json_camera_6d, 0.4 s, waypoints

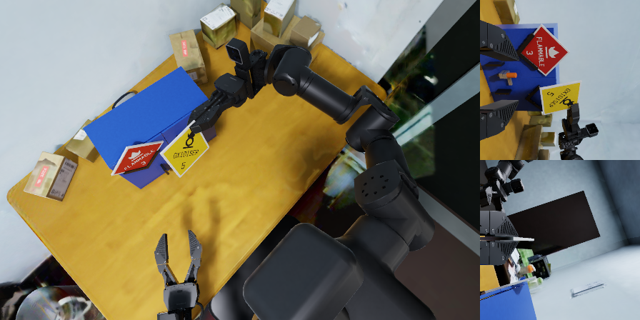R -118 -85 759, -65 70 -29, -73 -47 49, 5. L -164 196 780, -14 -94 30, 99 -14 4, 60. Camera 1028, 0 -31 -95
{"right": {"position": [-0.118, -0.085, 0.759], "rotation": [-0.214, -0.529, -0.821, -0.730, -0.473, 0.494], "gripper": 0.005}, "left": {"position": [-0.164, 0.196, 0.780], "rotation": [-0.002, -0.308, -0.951, 0.990, -0.138, 0.043], "gripper": 0.060}}

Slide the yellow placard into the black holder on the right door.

{"right": {"position": [-0.127, -0.125, 0.772], "rotation": [-0.453, -0.031, -0.891, -0.643, -0.681, 0.351], "gripper": 0.000}, "left": {"position": [-0.164, 0.197, 0.780], "rotation": [-0.003, -0.310, -0.951, 0.989, -0.139, 0.042], "gripper": 0.060}}
